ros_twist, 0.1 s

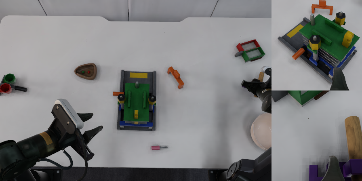R 362 -511 36, 65 -28 -71, -40 -91 -1, 46. L 152 118 254, 50 -64 -59, -78 -63 2, 40. Camera -1 1 858, 38 0 -92, -1 -100 0

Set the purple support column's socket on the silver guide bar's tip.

right_twist: {linear: {x: 0.000, y: 0.000, z: 0.000}, angular: {x: 0.00, y: 0.00, z: 0.00}}
right_gripper: {position: 0.042}
left_twist: {linear: {x: 0.000, y: 0.000, z: 0.000}, angular: {x: 0.00, y: 0.00, z: 0.00}}
left_gripper: {position: 0.040}
